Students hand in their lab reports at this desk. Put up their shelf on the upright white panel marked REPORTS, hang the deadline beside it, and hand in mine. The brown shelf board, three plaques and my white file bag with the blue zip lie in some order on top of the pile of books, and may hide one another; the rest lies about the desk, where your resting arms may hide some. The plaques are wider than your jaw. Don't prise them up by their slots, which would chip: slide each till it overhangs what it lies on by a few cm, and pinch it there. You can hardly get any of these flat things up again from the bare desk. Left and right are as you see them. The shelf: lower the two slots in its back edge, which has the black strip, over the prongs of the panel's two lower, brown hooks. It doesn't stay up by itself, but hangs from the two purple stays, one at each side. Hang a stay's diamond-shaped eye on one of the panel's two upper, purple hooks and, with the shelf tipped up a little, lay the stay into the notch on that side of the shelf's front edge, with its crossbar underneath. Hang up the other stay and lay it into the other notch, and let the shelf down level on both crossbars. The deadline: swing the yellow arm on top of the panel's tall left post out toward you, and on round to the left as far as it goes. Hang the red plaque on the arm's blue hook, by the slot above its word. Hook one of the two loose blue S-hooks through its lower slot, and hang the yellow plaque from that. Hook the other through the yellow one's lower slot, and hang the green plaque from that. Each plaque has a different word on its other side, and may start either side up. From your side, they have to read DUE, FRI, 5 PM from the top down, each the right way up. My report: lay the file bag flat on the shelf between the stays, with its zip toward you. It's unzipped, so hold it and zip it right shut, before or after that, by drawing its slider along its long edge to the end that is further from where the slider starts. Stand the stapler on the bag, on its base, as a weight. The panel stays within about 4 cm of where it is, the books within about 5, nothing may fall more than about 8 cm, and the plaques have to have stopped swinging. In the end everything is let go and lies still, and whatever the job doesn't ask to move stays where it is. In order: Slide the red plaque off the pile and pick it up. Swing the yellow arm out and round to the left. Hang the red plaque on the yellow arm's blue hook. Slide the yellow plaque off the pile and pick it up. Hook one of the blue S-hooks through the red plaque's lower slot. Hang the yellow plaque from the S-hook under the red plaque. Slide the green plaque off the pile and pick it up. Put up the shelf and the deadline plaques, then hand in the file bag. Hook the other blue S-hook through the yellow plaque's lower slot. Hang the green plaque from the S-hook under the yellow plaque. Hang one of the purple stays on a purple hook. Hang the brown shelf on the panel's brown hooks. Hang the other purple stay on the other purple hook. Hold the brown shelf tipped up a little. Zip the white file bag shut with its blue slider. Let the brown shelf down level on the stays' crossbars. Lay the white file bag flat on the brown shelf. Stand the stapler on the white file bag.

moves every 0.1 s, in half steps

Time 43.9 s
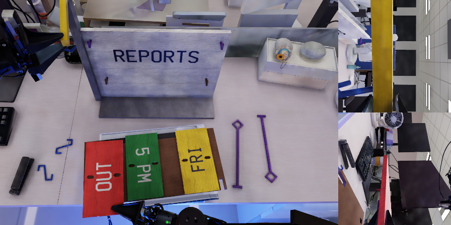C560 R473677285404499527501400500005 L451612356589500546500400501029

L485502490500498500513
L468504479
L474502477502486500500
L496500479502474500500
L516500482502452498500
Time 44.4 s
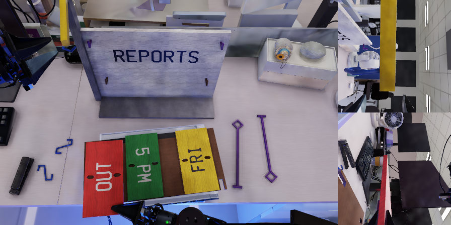C560 R473677285404499527501400500005 L446612352582501558500400502036

L520500482502434498500
L520500482502418498500
L516502482502410498500
L512506497500414500464
L509510511498422500464
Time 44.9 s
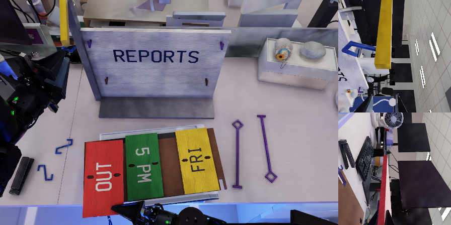C560 R473677285404499527501400500005 L454611346534499594499400500012

L513514526496424500478
L521510530498422500500
L517504530500436500500
L505498527502448500500
L488496537502462500500
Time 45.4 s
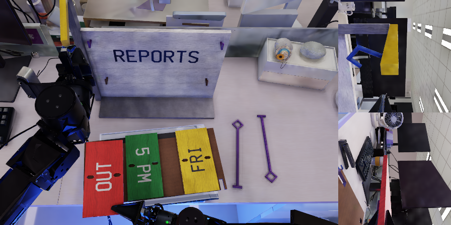C560 R473677285404499527501400500005 L458613352486501599500400501000

L483498550500468500500
L479502548500478500500
L478504538500484502500
L462500516500498502500
L450498501500508502500
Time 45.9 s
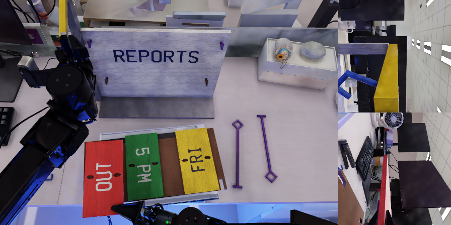C560 R473677285404499527501400500005 L452613360475501597501400501000

L430500495500512500500
L428500496502516500500
L429502505500518500500
L428502512500518500500
L438504520500518500500
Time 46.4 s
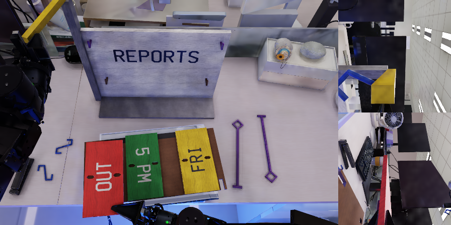C560 R473677285404499527501400500005 L434612361489500599500400500000

L445504522500516502500
L462504520500512502500
L472506519498508500500
L478504520498506500500
L478504520500508500500
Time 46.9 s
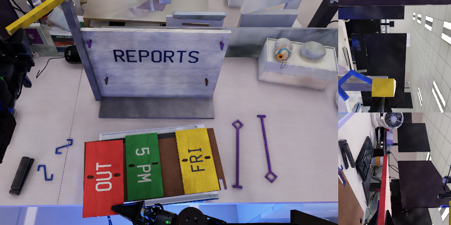C560 R473677285404499527501400500005 L426612364499501600500400501000

L480504520500510500500
L480504522500512500500
L480504522500514500500
L482504522500516500500
L486504517500508500500
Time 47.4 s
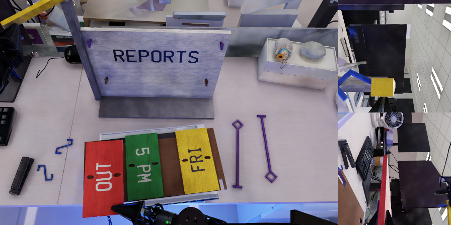C560 R473677285404499527501400500005 L423612367512500599500400500000

L489506513
L489506509
L489506509
L498506500498490500500
L507506493498484500500
L514506485498480500500
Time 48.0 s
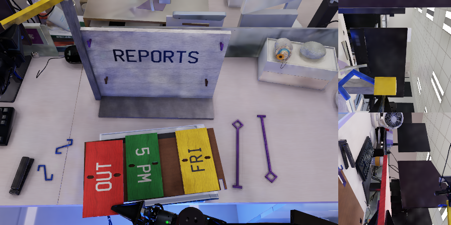C560 R473677285404499527501400500005 L423613367506501600499400501000

L522504478500484500500
L520500486502492500500
L511500495
L504498500
L508498499
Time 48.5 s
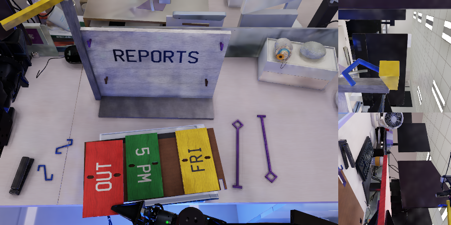C560 R473677285404499527501400500005 L425613364500501600499400501000

L508498499
L508498499
L506498499
L504498500
L504498500
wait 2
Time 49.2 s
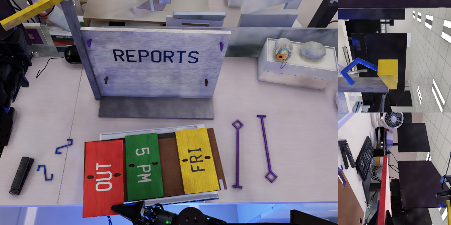C560 R473677285404499527501400500005 L425613364500500600500400500000

hold
hold
R501476510479502508496 L501502476
R502454520458502518496 L501502452500502502500
R505424533426502530496 L504504444493508507530
R506412541408502536496 L509512451486514515530
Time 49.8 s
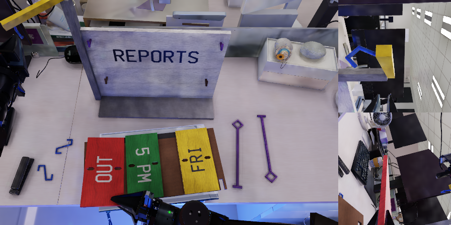C560 R473666289405493529516405528005 L426612356504501600503400501017

R509410547391500545496 L517534450473524527522
R509416549382498548496 L526548442462534536500
R511430551378494551496 L537556419455552544500
R511436551377492555496 L545562400451566547500
R511452551379490560496 L550570387456576538500
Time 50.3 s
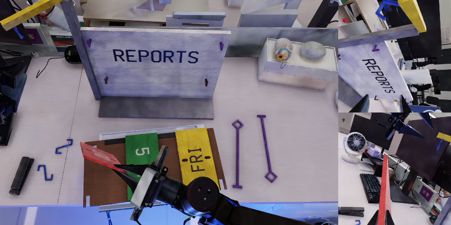C560 R476647302409484539542472587005 L433619339534532589535408519030

R513458552381488562496 L555576381461582524500
R513470552382486566496 L552574385473578505500
R515478552386484568496 L550564387483572492500
R515494552388480571496 L542548408491556487500
R517502552389478575496 L534534425496544485500
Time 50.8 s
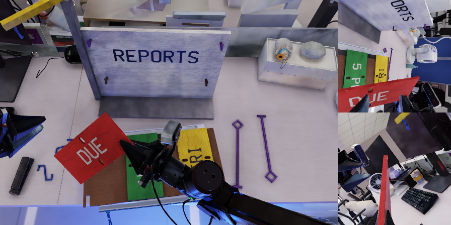C560 R480643314415477547522566572005 L442632315572543555545411510030

R519516552393476577496 L521518456499524490500
R519530550395474579496 L510506479499510494500
R517538546406474572496 L505500492
R518536540416476568496 L504500496496502496500
R515528530438480554496 L502500496496502496500
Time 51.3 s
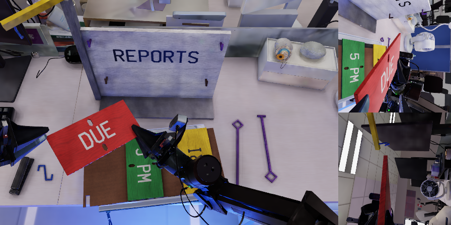C560 R484652326421470554469595508005 L444633312576541550544410507030

R512522521453484541496 L502500496496502496500
R507510511473490523496
R502502502489496511496
hold
hold
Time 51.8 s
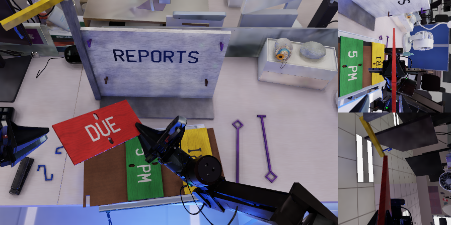C560 R485653328423467555455589492005 L444633311577541549543410507030

R498504502
R498504502
hold
hold
hold
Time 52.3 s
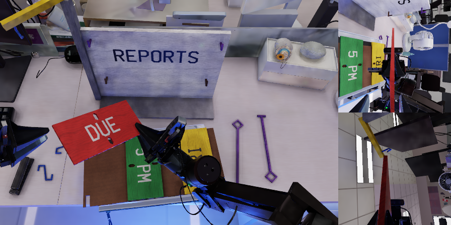C560 R485653328423467555456589491005 L444633311577541549543410508030

L521508510
L542514521502496500500
L547516529502494502500
L541512534504490504500
L521510526502490502500
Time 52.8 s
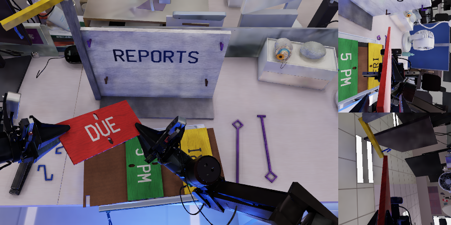C560 R485653328423467555456589491005 L454636315577540549543410507030

L502504516500492502500
L495500508500494502470
L495500506500496502470
L495502506500496502484
L498502504
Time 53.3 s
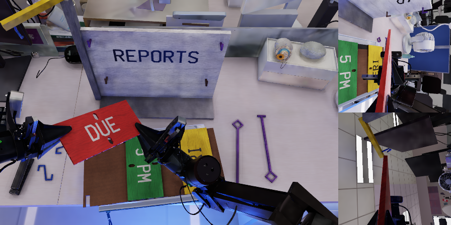C560 R485653328423467555456589491005 L454636316576541550543410508005

L498502504
L498500504
L498500504
L498500504
L498500504
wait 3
R500500498500498500526
R500500498500498500526
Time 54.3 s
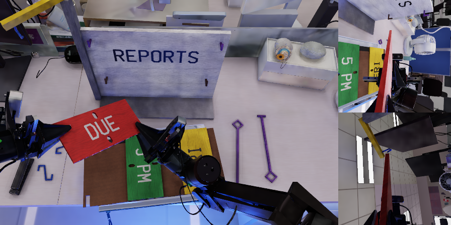C560 R485653328423467555455589491018 L453637317574542552544411509005

R500502498500498500519
L507498493
R524514484498500498500 L483492512521508508496
R546526469496502496500 L460484534542510519496
R550524467501502488530 L429470565571512534496
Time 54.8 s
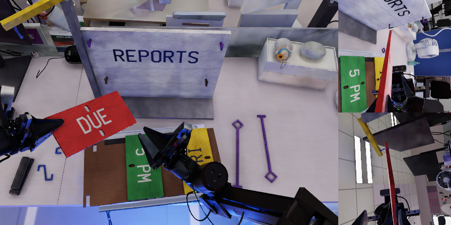C560 R490656324423469555457590490035 L447636322572539557550414495005

R541520476506504483530 L413458581592514542496
R525524489512508461519 L402454590603516553496
R514530498516510443500 L400452592604514559496
R514542499527512416500 L406452587598512563496
R518554504533512395500 L413452579592508564496
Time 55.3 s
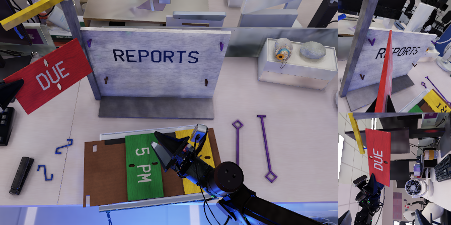C560 R496658321419490558493600506059 L423628343566518573574464443005

R524562503541504380500 L435458560573506552496
R528568501540494369500 L451466543556506540496
R530572499538478367500 L478478520532504523496
R537572496536466367500 L493486505515502512496
R539572494532448373500 L504490498506502505496
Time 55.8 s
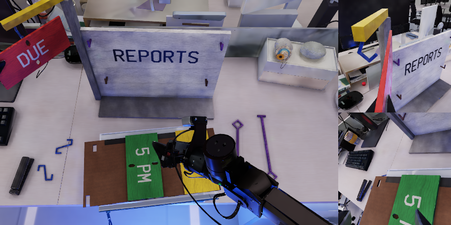C560 R502668322430547554570559540059 L415624351564510576576498435005

R541568492525438376500 L504492498
R541564490518422385500 L502494498
R544560487510412390500 L502494498
R546558485501402400500 L502496498
R546554483492396407500
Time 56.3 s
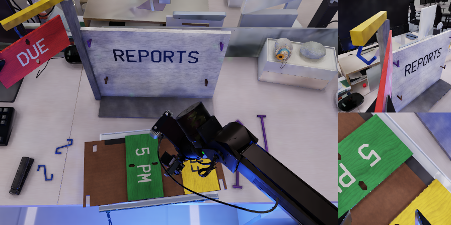C560 R508679323462589527550495587059 L415624351565510576576500435005

R544548481484400424500
R544540481477406435500
R538528482479426453500
R532522483482442464500
R522512486488468479500
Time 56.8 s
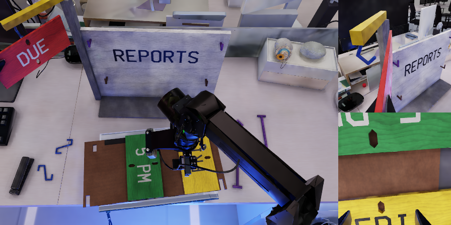C560 R514686322491600502492497600059 L415624351565510575576500435005

R515506488493486489500
R511502489495496493500
R509500491496498496500
R509500491496498496500
R509502491496498496500
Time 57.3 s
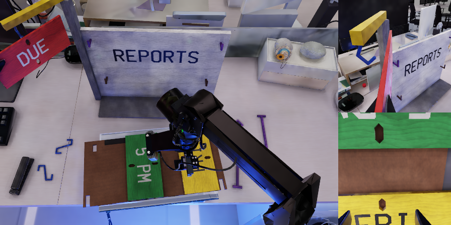C560 R515686322493600500488499599059 L415624351565510575576500435005

R507502491
R505502494
hold
hold
hold
R488516497 L491498507502504500496
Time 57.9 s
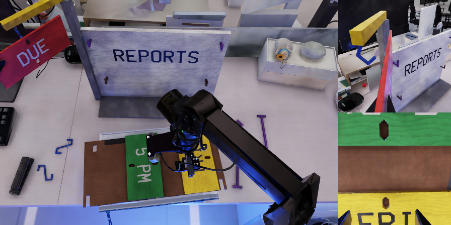C560 R516687321494600499487500599059 L415623351565510575575500434005

R474532495498500500500 L483496512502506498496
R472534497 L478500516500506498496
R480532502 L478504518498506500496
R490526503 L484504516498506500496
R494524503 L484508514498506500496
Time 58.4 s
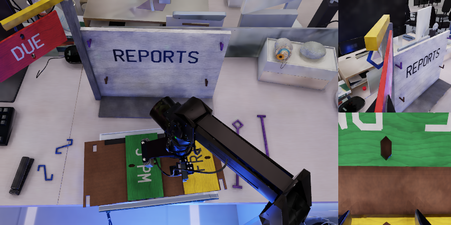C560 R513693320495600498486501599059 L411622354569509572572501431005

R496516502 L484512514
R496506502 L485514512498504500496
R496502502 L482516514
R496502502 L482516514500500500496
R516502504 L485512510
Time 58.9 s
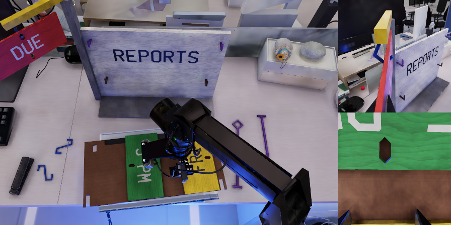C560 R513695320495600498486501599059 L409625357572509569569500428005

R535500508 L489506507
R549498509 L491504505
R553498510 L491504505
R549500509 L491504505
R547498509 L491504505
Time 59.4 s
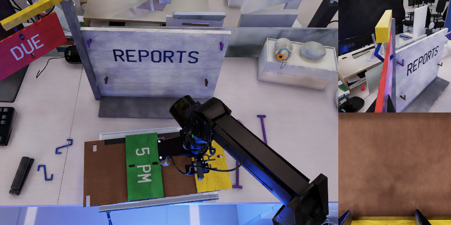C560 R524694321494600498488501599059 L409625357572508569569500428005

R529500507 L494504503
R512500503 L494502503
R500484500
R496466500
R496458500
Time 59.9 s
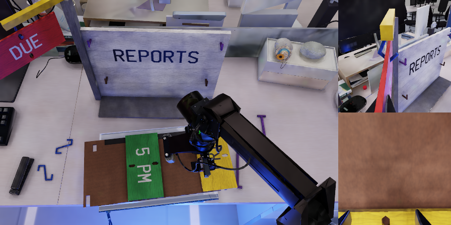C560 R526690322494600499487500599059 L408625358571509570570501429005

R496462498
R500480498
R500494498
hold
hold
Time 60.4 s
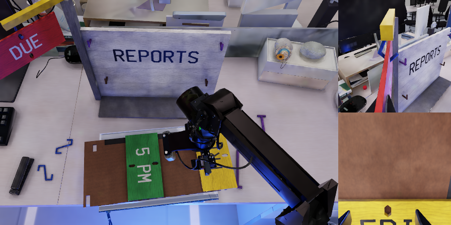C560 R526686322494600499487501599059 L408625358571509570570501429005

hold
hold
hold
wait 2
R511502509499516510468 L500504498
R522502518500534520468 L500508500
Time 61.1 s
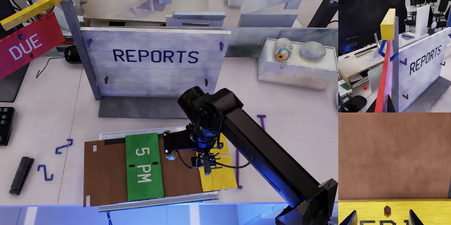C560 R527687323492600498492501600040 L408626358571509570570501429005

R537500534500562538480 L502506498
R540496542503578549500 L504502498
R547494551500590560500 L504502498498500498526
R550492556499596566500 L504502498498500498526
R554488556492596576500 L502502498498500500519
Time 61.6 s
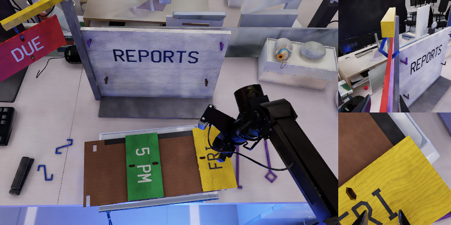C560 R541688332457589514554513583028 L408626358571508570570501429028

R554484556490594579500 L504500498
R553482548485586587500 L484498478498498498500
R554480542482580591500 L462496460500494498500
R547482529480568594500 L451498447500492498500
R542484519480560596500 L456504445498492498500
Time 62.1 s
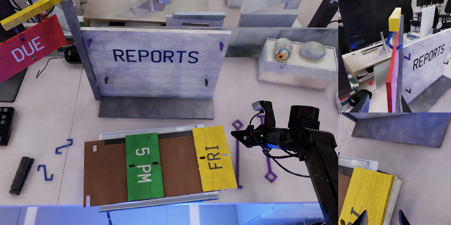C560 R556688340428555543568567530028 L400626351567508574574500433029

R524490503478544590500 L475522447490494497515
R511492491479532582500 L487536448486492499515
R492502479480520572500 L506564446476492501508
R479510470481512566500 L514582443467488505500
R473512467482506556500 L532610441450486513500
